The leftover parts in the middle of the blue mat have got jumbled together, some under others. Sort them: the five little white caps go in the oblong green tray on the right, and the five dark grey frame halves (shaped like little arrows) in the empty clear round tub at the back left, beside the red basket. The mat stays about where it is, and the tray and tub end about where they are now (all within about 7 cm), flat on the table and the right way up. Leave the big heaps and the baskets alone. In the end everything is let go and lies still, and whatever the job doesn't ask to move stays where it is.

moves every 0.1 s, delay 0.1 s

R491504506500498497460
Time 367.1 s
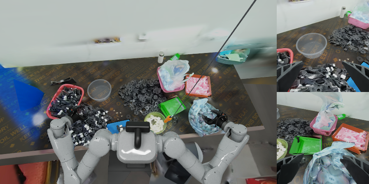C563 R633766345464558573590500544079e606747241 L405767351533560573590502457079e413760238

R481508512501496495460
R462515520501491489470
R449520526501488483489
R436522526502482479500
R431523523502478476500
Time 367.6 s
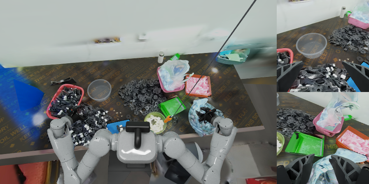C563 R618773355467564569581481555036e606748242 L405767351533560573590502457079e413760238

R427523517501474474500
R425523513500472473500
R425524507499469473500
R423524502498467472500
R424524498498464473500
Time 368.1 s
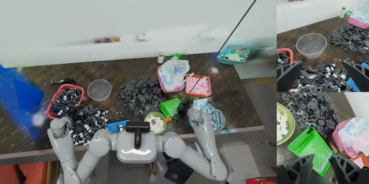C563 R583785364474579556530452582036e615739254 L405767351533560573590502457079e413760238

R423523493497461474500
R426523489496461474500
R426522486495459475500
R427522483494458478500
R429522482494458479500
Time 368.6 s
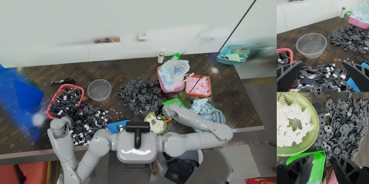C563 R546795361482592535450461577036e620718299 L405767351533560573590502457079e413760238

R431521480494459482500
R430521478493460484500
R431521476493462487500e407483564
R431520474493464490500e404487546
R435521474494467491500
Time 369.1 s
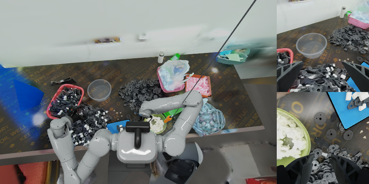C563 R510806350493599512404490525036e584706344 L405767351533560573590502457079e413760238

R435522472493470493500
R437523468493476495500
R439524468495481497500e419509498
R450523470497490499500e431504492
R463521480501497499500
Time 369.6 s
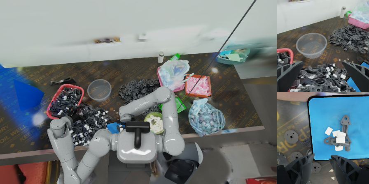C563 R478818335499600499402499482036e544709352 L405767351533560573590502457079e413760238

R476517486
R485513488e473501491
R494507494e483494493
R499502502
R501500503
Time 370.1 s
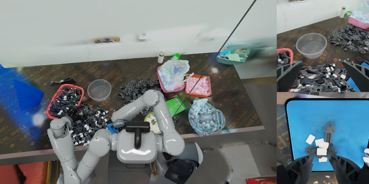C563 R469824329499600500402499481036e528711349 L405767351533560573590502457079e413760238

hold
hold
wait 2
R501505498500502499500 L502502504499501502460
R502509495500504500500 L504505507499502503460
R501510493500503500500 L509509515497505507463
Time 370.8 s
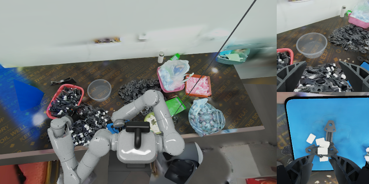C563 R469825330500600500401500483036e528711349 L405768352533561572590503457055e411759239

R502509493499502499500e490497495 L512512520495507511482
R501508496e489495495 L517516526492512517493
R501506503 L519521528489515521500
R500506501 L522522527487518522500
R499505499 L521522525487520522500
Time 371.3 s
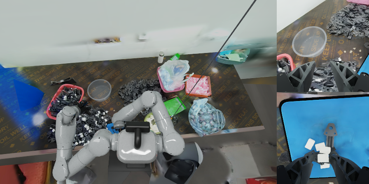C563 R470829328500600500401500486036e525711347 L412775364525578558577520440029e396749252

R499503499500500500465 L518523524486521520500
R499502500500500501465e495495497 L518524523484521519500
R500501500500500501480e495494497 L518524521484520518500
R502500501501499499480 L518524520485520516500
R501495501501499499480 L516524518486518512500
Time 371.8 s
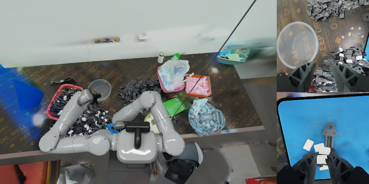C563 R469830328499600500401499486021e524710347 L422786376510595530540524412029e382726285

R501489501 L515523516487515510500
R507480507 L512519513491511507500
R514474514 L511516510493508505500
R526474527499508501490 L507512506495504503500
R535477535498515503490 L506508504497503502500
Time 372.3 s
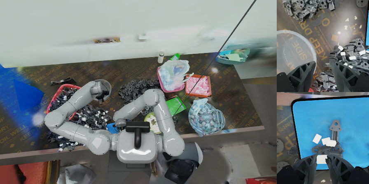C563 R475822332500600500401500487021e531704347 L429795383501599512517512402029e386713310

R542480542498520503490 L502504502
R546483543497523503490 L501502501
R543485540497521503490
R539487536497518502490
R527490526498512501490
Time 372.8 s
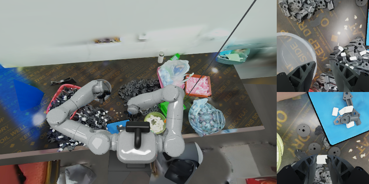C563 R495813351494600496403495522021e557696349 L430796384500599510515510402029e388712314

R518493519499507500490
R508496509
R503499504
hold
hold
